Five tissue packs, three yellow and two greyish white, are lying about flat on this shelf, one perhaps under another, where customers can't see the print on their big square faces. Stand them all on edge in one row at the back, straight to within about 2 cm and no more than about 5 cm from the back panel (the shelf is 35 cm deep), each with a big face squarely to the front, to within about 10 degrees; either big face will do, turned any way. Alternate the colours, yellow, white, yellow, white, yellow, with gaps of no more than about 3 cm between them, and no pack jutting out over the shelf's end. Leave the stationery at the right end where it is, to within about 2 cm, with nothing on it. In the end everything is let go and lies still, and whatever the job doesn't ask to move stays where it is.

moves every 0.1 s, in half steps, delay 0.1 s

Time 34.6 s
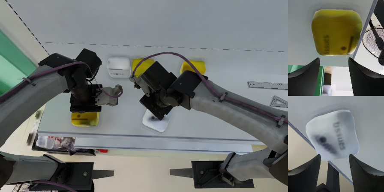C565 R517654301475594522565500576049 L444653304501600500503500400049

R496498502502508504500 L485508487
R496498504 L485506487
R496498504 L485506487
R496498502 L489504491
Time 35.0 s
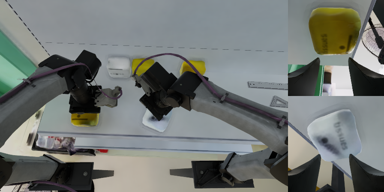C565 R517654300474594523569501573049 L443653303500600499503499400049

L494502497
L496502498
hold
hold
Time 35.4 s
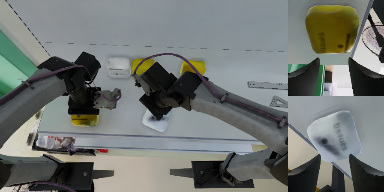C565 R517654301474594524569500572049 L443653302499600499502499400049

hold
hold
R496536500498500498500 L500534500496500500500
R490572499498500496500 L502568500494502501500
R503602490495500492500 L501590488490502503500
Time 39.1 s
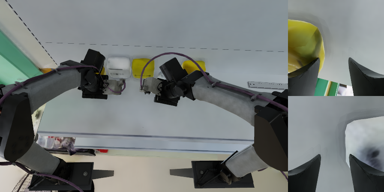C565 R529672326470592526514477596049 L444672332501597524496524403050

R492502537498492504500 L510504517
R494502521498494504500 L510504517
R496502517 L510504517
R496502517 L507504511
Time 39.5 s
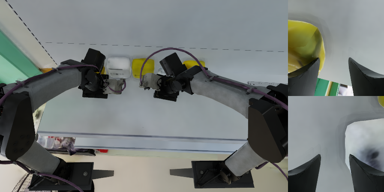C565 R529672329469591526513476596049 L444672333501597525496525403050

R496502517 L505504506
R497504514 L502502502
R499502506 L502502502
hold
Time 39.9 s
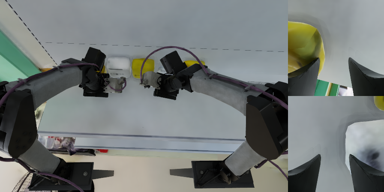C565 R529672330467591526512477597049 L445672334502597524496524403050

hold
hold
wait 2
R508488539 L500486536
R516476581498502498500 L501474572
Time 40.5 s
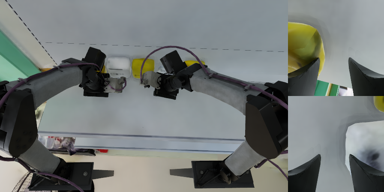C565 R529672331467591524512479597049 L445672335502597523496524403050

R513458573498500500500 L498456562496500500500
R507442548500496502500 L496442539496502502500
R508428539506496501500 L493428531504502502500
R508424537508496501500 L493424529508502501500
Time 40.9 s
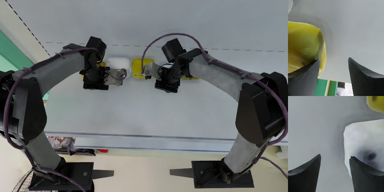C565 R530666335467593512511491599049 L445667339502599513497513401049

R508432539512496501500 L493432529510502501500
R510442539514498499500 L493436531510502501500
R510454539516498498500 L495446533512502503500
R510464541516500498500 L495456533514502503500
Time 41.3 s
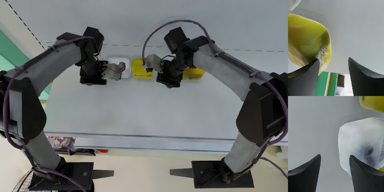C565 R530657336465593512510491599049 L445658341503599513497513401049

R510478539518502496500 L495476529514502503500
R510490537518502494500 L494488525513502505500
R507510533517504492500 L493502527515500505500
R505520534517506492500 L493514529515500505500
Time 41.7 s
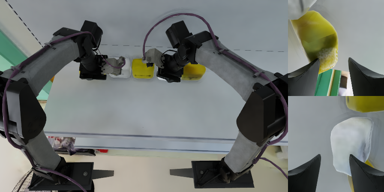C565 R529654342464591519511484598049 L446655345504598520497520402049

R507528531517508492500 L493520529517500504500
R512538523513510491500 L490528519511500505500
R514544519511510489500 L485532513509500507500
R512542517511512491500 L485532513509498507500
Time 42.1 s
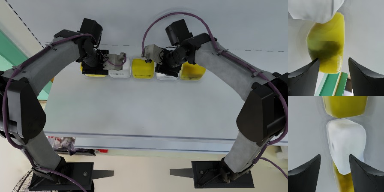C565 R528654349464588532513471595049 L447655353506594533497533406049

R511498505505510491500 L482488502503498510500
R509452493497508492500 L481444492497498510500
R503424494499506494500 L486418497501498508500
R491406513508504501500 L491408513508498503500
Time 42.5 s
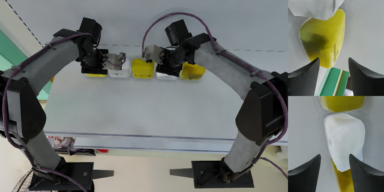C565 R530650351469589533514470594049 L446650354505594533496533406049

R492442505506504499500 L490444505504498504500
R494474501 L490470501504498504500
R498498496 L490490497
R497502494 L489496495501498506500
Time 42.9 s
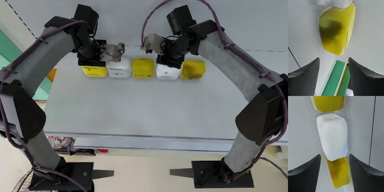C565 R530643352468588536515467593049 L446644355505593535496535407049

R497502494 L489496495501498506500
R498502496 L489496495501496506500
R498502496 L491496495
R496502496 L493496495
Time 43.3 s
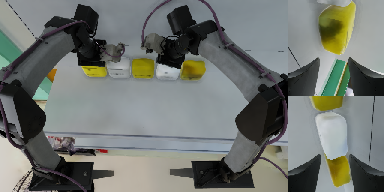C565 R530643352470588537516467593049 L446644355504593535496536407049

R496502496 L496496496
L500496496
L502496496
L502496496
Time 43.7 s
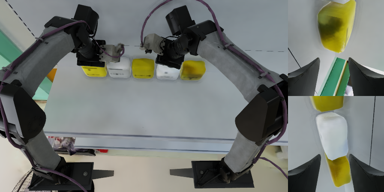C565 R530643352470588537517467593049 L445644355502594535496535407049

L502496498
L502496498
L502498498
L502498498
L502496498
L502498498
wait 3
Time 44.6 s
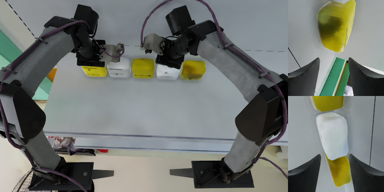C565 R530643352470588537517467593049 L445643355502593535497536407050

hold
hold
hold
hold
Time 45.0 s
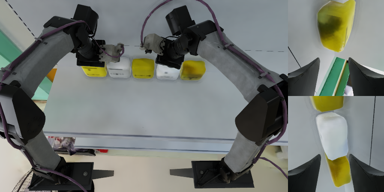C565 R530643352470588537517467593049 L445643355502594535497535407050

hold
hold
R527486489498510502538 L481482490499484492537
R554470481496522504538 L462466482501468486537
R597444464493540511521 L436440464502444476521
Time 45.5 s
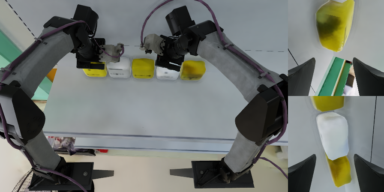C565 R531644351471589535517469593076 L444643353501594534500534406076

R631410459497558514500 L419420456505426465500
R646392454500570520500 L423410447508414459500
R643396446500576520500 L432404446512410455500
R636410434498580522500 L446408439512410455500
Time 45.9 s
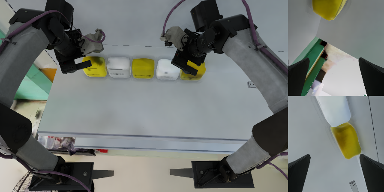C565 R553631342477589539547476585087 L428631342499594535544532416086

R634420429496582522500 L451414434511410453500
R629422419496588522500 L459418430511410453500
R624420416498592524500 L465418429511408453500
R614414413503598526500 L475420426513408450500
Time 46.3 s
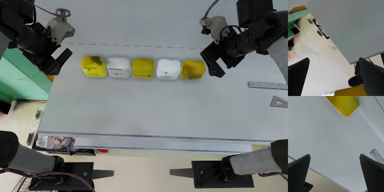C565 R571622330485590540577485562087 L419620330500593537579523443086

R610406411507602525500 L481422426513410450500
R590406429510592521500 L490434435512420457500
R573416447514582519500 L497444450512432461500
R542442474513554511500 L504466478509456473500
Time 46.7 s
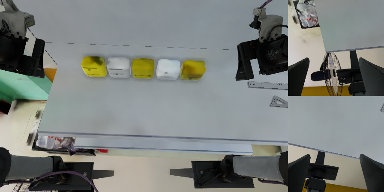C565 R589610315496591542599498514087 L414608315499590543599506489086

R523464488511532505500 L506482495506476481500
R510474495510516501500 L507490507503490488500
R512476495508510499500 L505492508503496492500
R512476495508508499500 L503492508503498494500
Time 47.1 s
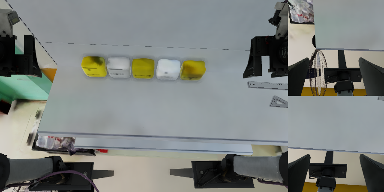C565 R590608314498590543600501503087 L414606313500590544600500499086

R512476495510508499500 L503492508
R510480497508506499500 L501492508
R506486497506504497500 L501498506
R504490500 L500502504
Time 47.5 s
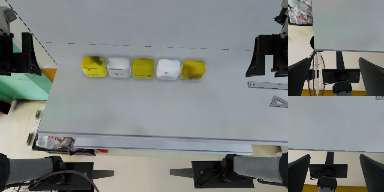C565 R591606314499589545600500501087 L415605314501589546600499500086

R502496498 L500506504
L498506504
L498506504
hold
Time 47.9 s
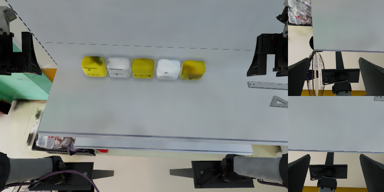C565 R591605314500589546600500500087 L415605314502589546600498500086

hold
hold
hold
hold
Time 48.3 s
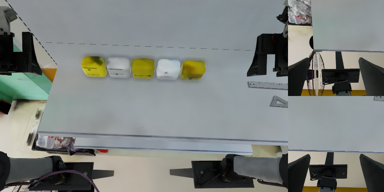C565 R592605313500589546600500500087 L415605314502589546600498500086

hold
hold
hold
hold
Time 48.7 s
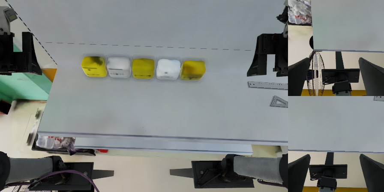C565 R592605313500589546600500500087 L415605314502589546600498500086

hold
hold
hold
hold
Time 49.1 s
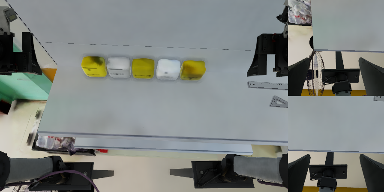C565 R592605313500589546600500500087 L415605314502589546600498500086

done
